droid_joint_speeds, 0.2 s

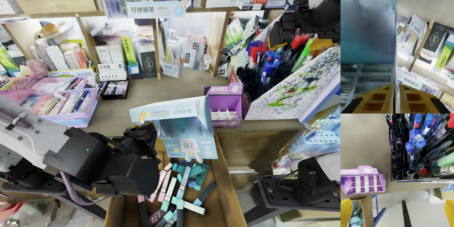R joints 15 77 99 -83 8 14, 277 -349 328, 51 0 -86, -1 -100 0, 94. L joints -99 99 54 -13 -78 100, 108 42 173, 95 -26 -16, 19 91 -38, 3. Camera -157 -43 499, 69 6 -72, 6 -100 -2

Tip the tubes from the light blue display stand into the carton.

[0.00, 0.00, 0.00, 0.00, 0.00, 0.00, 0.00, 0.03, 0.19, -0.36, 0.75, 0.15, -1.60, 0.99]
